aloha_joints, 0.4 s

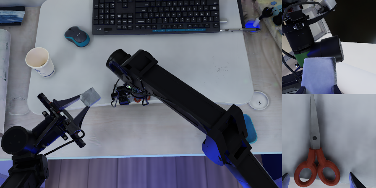R joints 46 143 139 -77 8 35, 371 57 13, 15 1 -99, 18 -98 2, 69. L joints 9 66 16 61 58 -166, 301 195 165, 64 -77 6, 71 62 34, 29. Camera 2 1 864, 41 7 -91, -1 -100 -8
[0.157, 1.160, 0.277, 1.059, 1.010, -2.889, 0.33, 0.811, 2.493, 2.424, -1.344, 0.138, 0.619, 0.79]

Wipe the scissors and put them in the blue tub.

[0.157, 1.160, 0.277, 1.059, 1.010, -2.889, 0.00, 0.814, 2.476, 2.374, -1.295, 0.140, 0.612, 0.32]
